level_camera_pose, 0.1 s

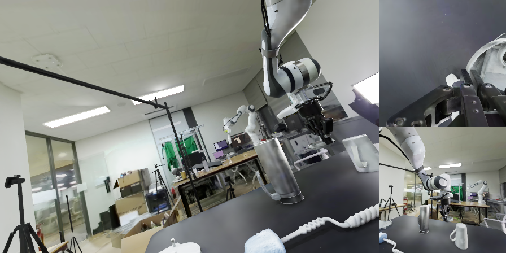R 532 110 588, 0 100 1, 18 -2 98, 7. Camera 263, 8 -21 97, 94 34 0
R633528397500600501518498598007

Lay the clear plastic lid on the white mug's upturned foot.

R643520395500600502532498595000
